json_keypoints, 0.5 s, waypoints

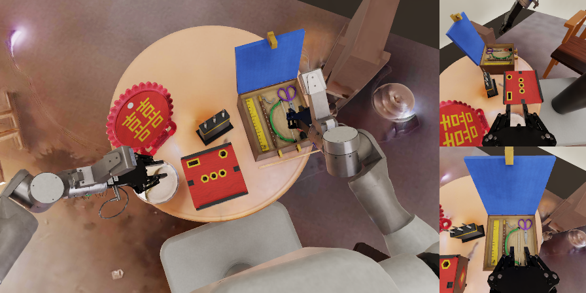R 377 -269 220, 62 -3 -79, -7 -100 -2, 19. L 342 100 270, -4 -82 -58, -100 6 0, 23. Camera 141 28 1176, 22 -8 -97, -35 -94 0
{"right": {"points": [303.2, -265.8, 314.1, 378.4, -249.4, 220.0, 375.7, -288.7, 219.2]}, "left": {"points": [347.8, 198.0, 339.4, 320.8, 101.3, 270.2, 364.0, 98.9, 270.3]}}

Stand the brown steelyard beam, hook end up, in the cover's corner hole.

{"right": {"points": [293.3, -265.0, 286.7, 354.4, -249.0, 182.7, 351.7, -288.9, 182.6]}, "left": {"points": [347.9, 198.0, 339.4, 320.7, 101.3, 270.2, 364.4, 98.9, 270.3]}}
